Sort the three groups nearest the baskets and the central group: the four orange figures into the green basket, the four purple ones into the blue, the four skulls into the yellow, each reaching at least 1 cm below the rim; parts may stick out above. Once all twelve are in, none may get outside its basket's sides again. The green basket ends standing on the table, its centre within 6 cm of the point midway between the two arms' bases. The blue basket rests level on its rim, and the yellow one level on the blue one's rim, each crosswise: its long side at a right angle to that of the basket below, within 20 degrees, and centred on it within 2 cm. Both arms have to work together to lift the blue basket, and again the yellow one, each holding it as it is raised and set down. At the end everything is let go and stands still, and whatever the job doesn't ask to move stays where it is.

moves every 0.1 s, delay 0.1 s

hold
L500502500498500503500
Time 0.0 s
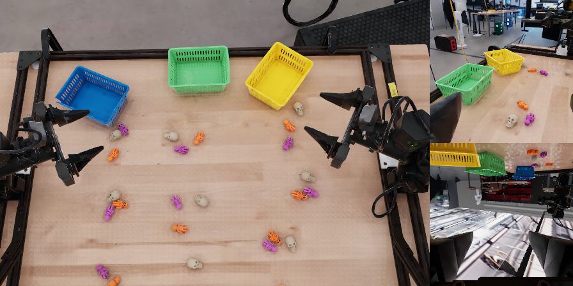C568 R549709350411505546454500411080 L436710342591511541541499409080

L501506500496500506500
L502508501494499508500
L502511501492499511500
L502513502491498513500
L502515501489498515500
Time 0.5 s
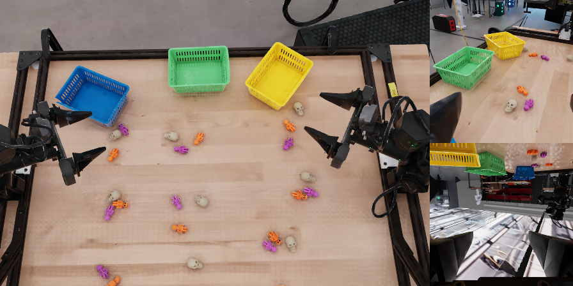C568 R549709350411505546454500411080 L437713342588526540542496410080

L502517501487497517500
L502518501485496518500
L502521502484494519500
L501522502484493520500
L500524502483492521500
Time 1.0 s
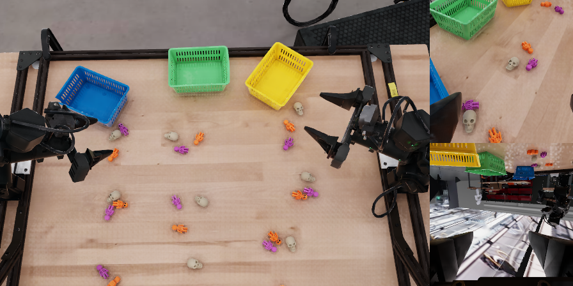C568 R549709350411505546454500411080 L438722343572560535551489415080

L500524501483491521500
L500524501483489520500
L499525501483488520500
L498524501484488520500
L497524500485488519500
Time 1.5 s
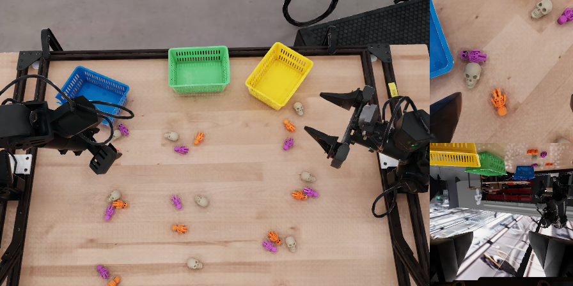C568 R549708350411505546454500411080 L437735343538590522570488430080

L496522499486488518500
L496520499487489517500
L497518500489490515500
L496516500491491513500
L496513499493492510500
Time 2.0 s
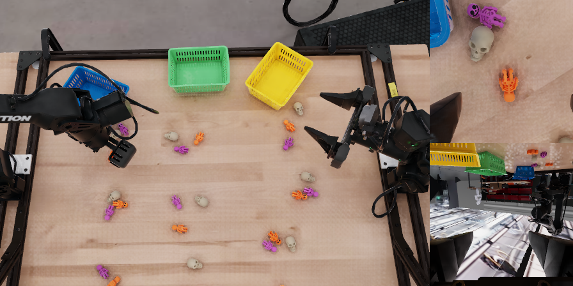C568 R549708350411505546454500411080 L435745343508600505584496446080

L498510499495494508500
L499506499497496505500
hold
hold
hold
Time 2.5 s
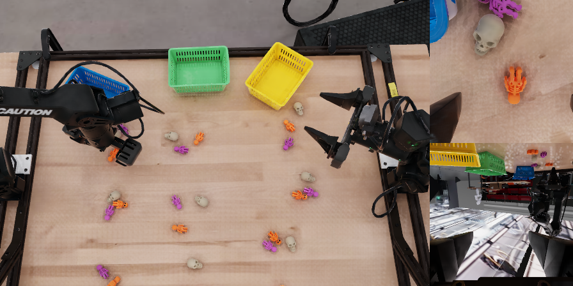C568 R549708350411505546454500411080 L435748343498600499588501453080

hold
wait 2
L500500501500500500460
L501500500500500500460
L500500500500500500471
L500500500500500500490
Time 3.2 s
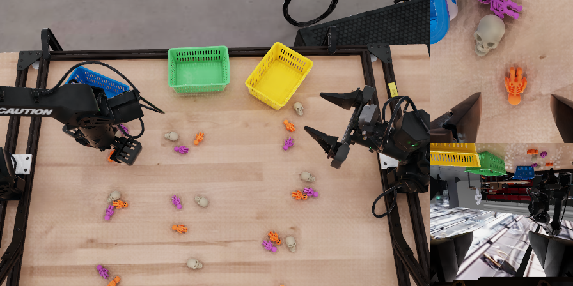C568 R549708350411505546454500411080 L435749343498600499588501453045

hold
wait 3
L501501501
L501503501
L501504501
L501505501
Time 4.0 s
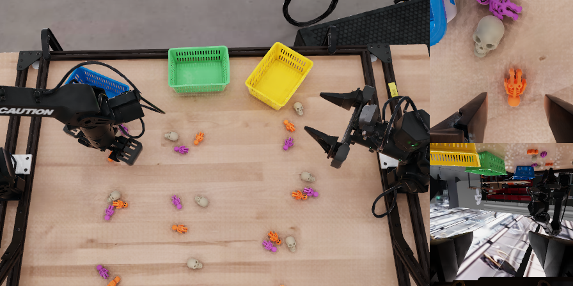C568 R549708350411505546454500411080 L435749343498600499588501453039

L501504501
L500504500
L500504500
L500505500
L500505501
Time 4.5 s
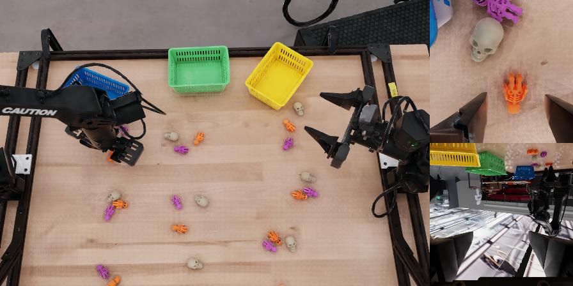C568 R549708350411505546454500411080 L435751343498600499588501453039

L500504501
L500504500
L500504500
L499504500
L499504500
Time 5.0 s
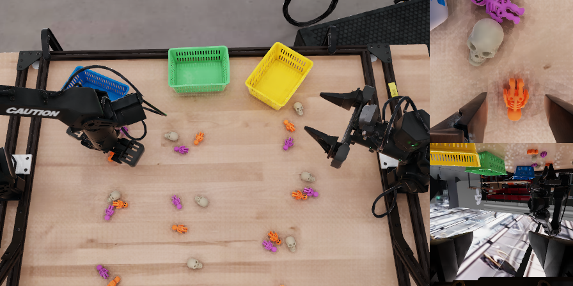C568 R549708350411505546454500411080 L435753343498600499589501454039

L499504499
L500504500
L500504500
L499504500
L500503500
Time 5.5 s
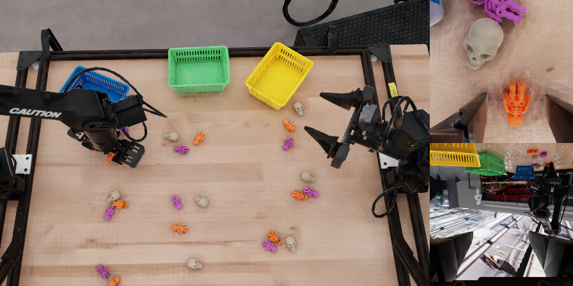C568 R549708350411505546454500411080 L435755343498600499588501453039

L500500500
hold
hold
hold
hold
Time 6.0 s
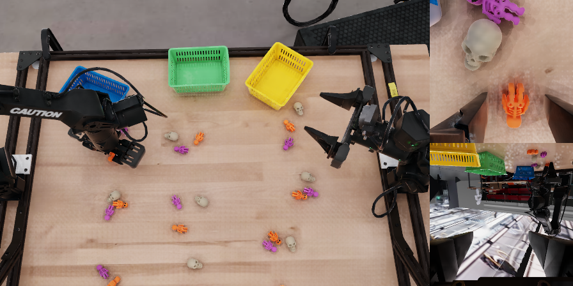C568 R549708350411505546454500411080 L435755343498600499588501453038

L499500500500500500462
L500499500500500500462
L500500500500500500474
L500500500500500500488
L499500500500500500488
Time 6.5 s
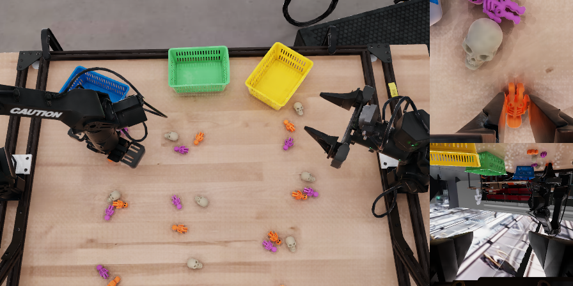C568 R549708350411505546454500411080 L435755343498600499588501453013

L500500500500500500488
L504489504
L508479508
L519468517
L524464522
L530462527
L529464528501500499490
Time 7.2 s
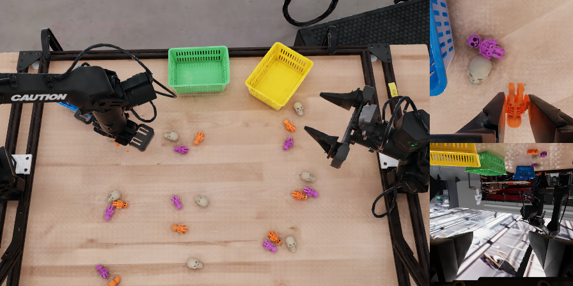C568 R549708350411505546454500411080 L443743351498600499589501453013

L531465529
L531465530
L531466530
L531467529
L518480518
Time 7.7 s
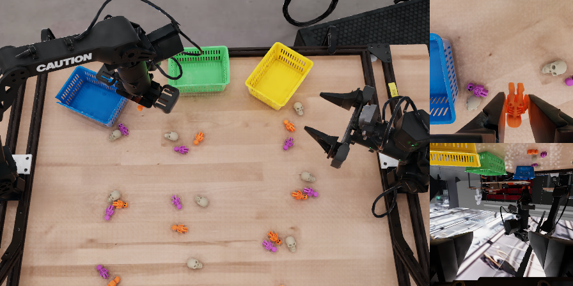C568 R549708350411505546454500411080 L459726366499600499589501454013

L506493505
hold
hold
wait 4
L509503507501501497490
L531515525504505492490
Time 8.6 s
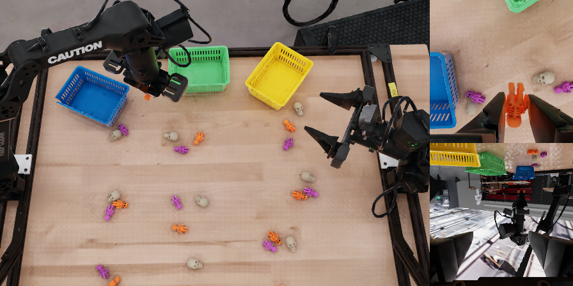C568 R549708350411505546454500411080 L462723369499600499588501453013

L555527546509509487490
L567537561513512484490
L566538565515513484490
L555533557514511486490
L534523537510507491490
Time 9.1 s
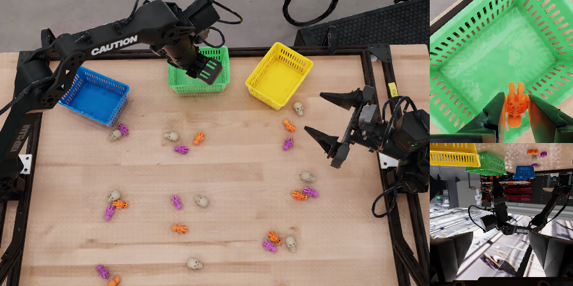C568 R549708350411505546454500411080 L489739394523596515578491438013

L514509515504503496490
L502502503
hold
hold
hold
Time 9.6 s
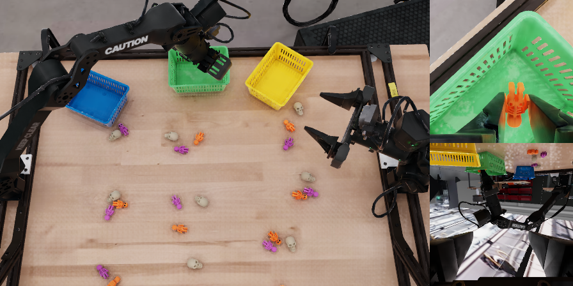C568 R549708350411505546454500411080 L494744400529594519575491434013

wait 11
R499499499499499499500
R498497498497499498500
R497496497495499496500
R495494496494498495500
R494493496494498494500
R492491496493497494500
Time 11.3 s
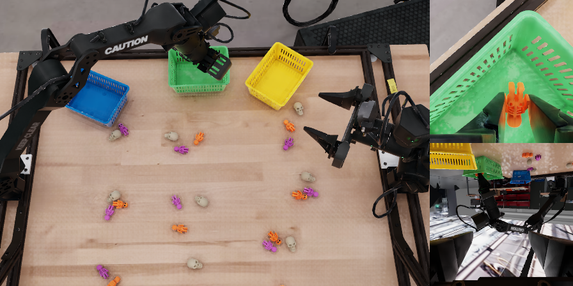C568 R548706348411513544456497410080 L494744400529594519575491434013

R489491494491497492500
R487490494490497492500
R484491493489497490500
R482492494489498489500
R478493493489497489500
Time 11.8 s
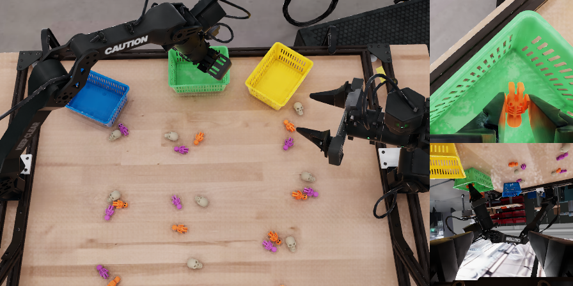C568 R542702345412533535459489409080 L494744400529594519575491434013

R475494492488498488500
R473496492488499487500
R470499490488498486500
R468502491488499485500
R466505489488500486500
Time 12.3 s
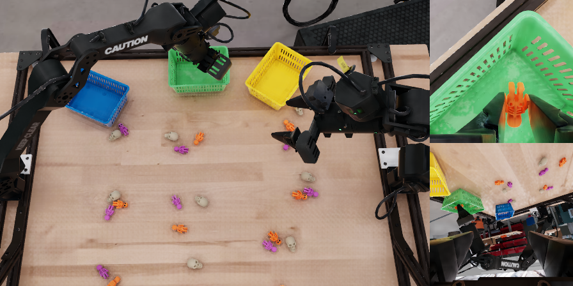C568 R529701341423559524458481411080 L494744400529594519575491434013

R465508488489501485500
R465514488489501484500
R465517486490501484500
R467522485491502484500
R468525483491502484500
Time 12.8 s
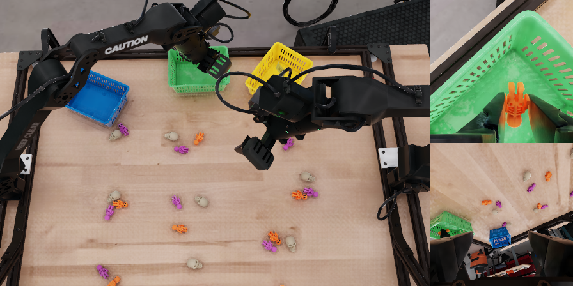C568 R512707334442581512451477416080 L494744400529594519575491434013

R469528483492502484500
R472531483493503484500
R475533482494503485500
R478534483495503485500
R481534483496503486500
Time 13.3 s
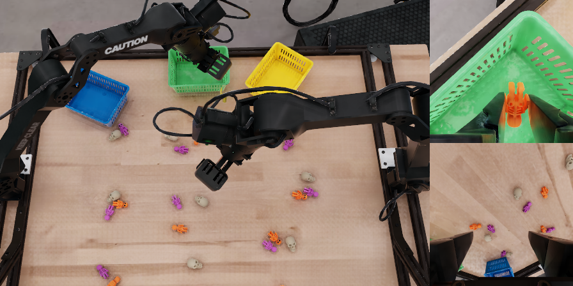C568 R498722326467594504441483421080 L494744400529594519575491434013

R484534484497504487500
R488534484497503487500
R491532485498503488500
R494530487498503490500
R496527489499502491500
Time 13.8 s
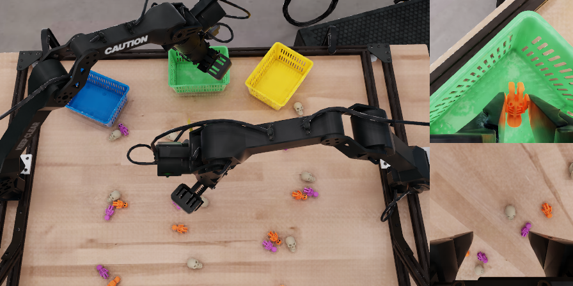C568 R492738318489599501434494425080 L494744400529594519575491434013

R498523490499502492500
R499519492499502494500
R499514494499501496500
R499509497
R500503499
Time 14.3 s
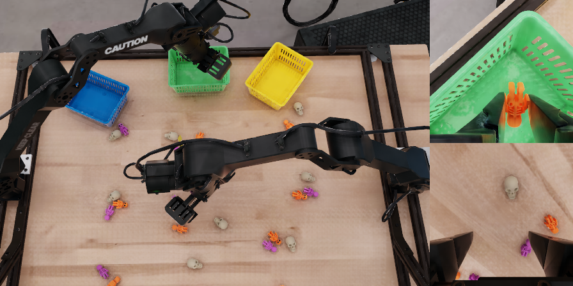C568 R491748314499600500432499427080 L494744400529594519575491434013

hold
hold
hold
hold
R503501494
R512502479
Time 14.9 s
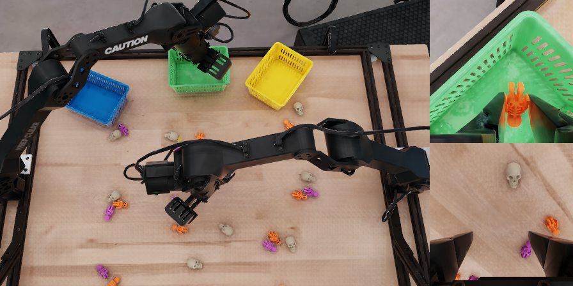C568 R492748313500600500432500427080 L494744400529594519575491434013

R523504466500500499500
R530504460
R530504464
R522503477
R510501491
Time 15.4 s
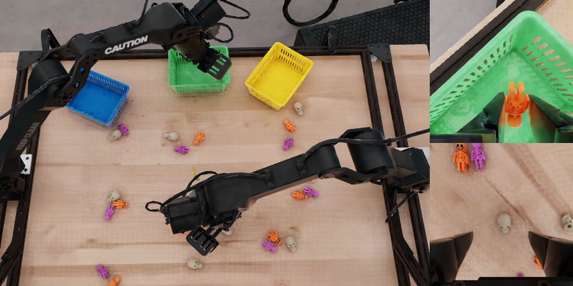C568 R504750298501600500432501427080 L494744400529594519575491434013

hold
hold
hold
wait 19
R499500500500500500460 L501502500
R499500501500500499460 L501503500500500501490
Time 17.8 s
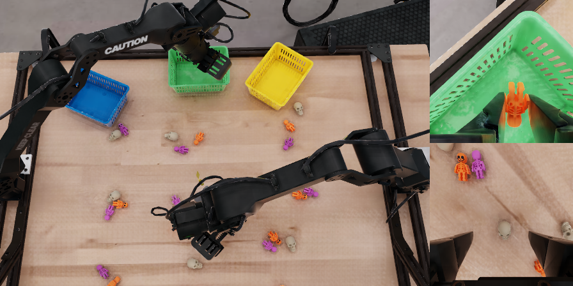C568 R505750297500600500432500427074 L494744401529594519575491434013

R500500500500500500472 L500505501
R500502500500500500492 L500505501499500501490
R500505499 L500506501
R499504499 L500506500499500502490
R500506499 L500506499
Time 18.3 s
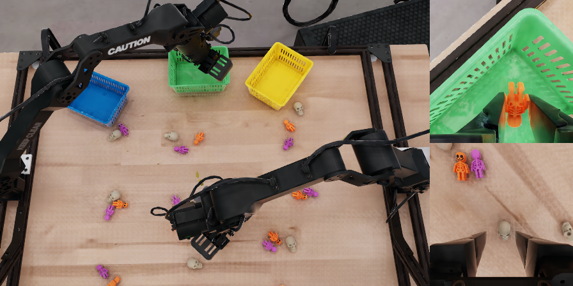C568 R505750297500600500432501427041 L495746401528594518575491434013

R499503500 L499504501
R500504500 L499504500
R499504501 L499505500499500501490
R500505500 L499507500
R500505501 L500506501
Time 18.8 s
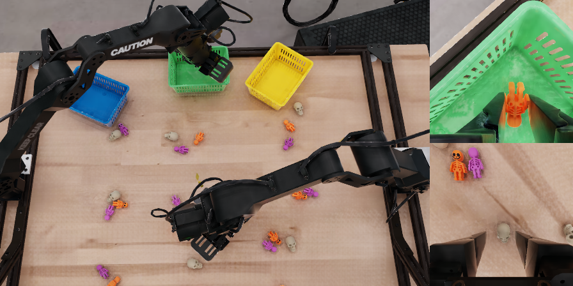C568 R505752296500600500432501427041 L495748400526595518575492434013

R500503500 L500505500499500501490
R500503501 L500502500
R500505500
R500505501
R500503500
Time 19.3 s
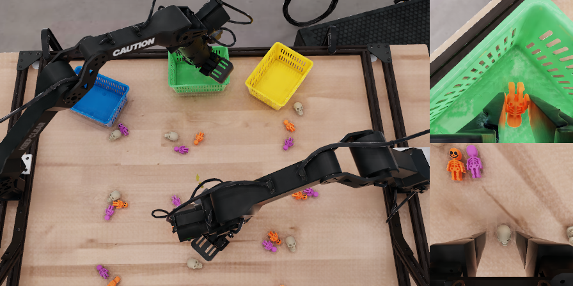C568 R505754296500600500432501427041 L495749401525595517575492434013

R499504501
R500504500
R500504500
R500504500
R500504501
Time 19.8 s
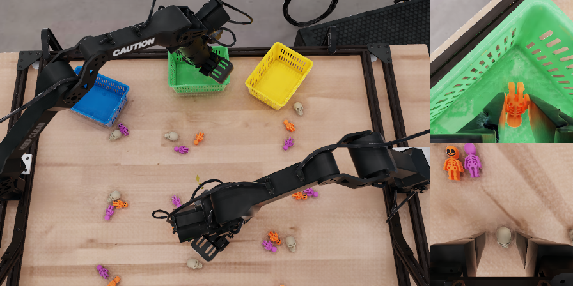C568 R505756296500600500432500427041 L495749400525595517575492434013

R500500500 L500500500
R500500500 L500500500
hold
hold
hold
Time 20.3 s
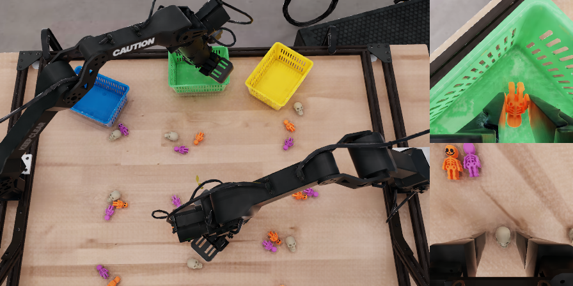C568 R505756296500600500432500427041 L495749400525595517575492434013

hold
R500501500500500500460 L500500500500500500515
R500501500500500500460 L500500500500500500515
R500501500500500500472 L500500500500500500512
R501500501500500500481
R501500500500500500481
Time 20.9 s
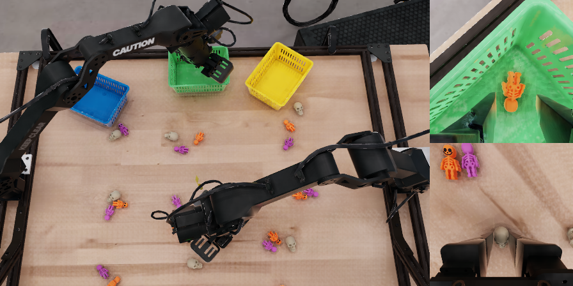C568 R504756296500600500432500427020 L495749400525595517575492434026

R501501501500500500481
hold
R502490505 L495490497
R505480510 L489481493
R506472519500501500490 L482475488500507503500
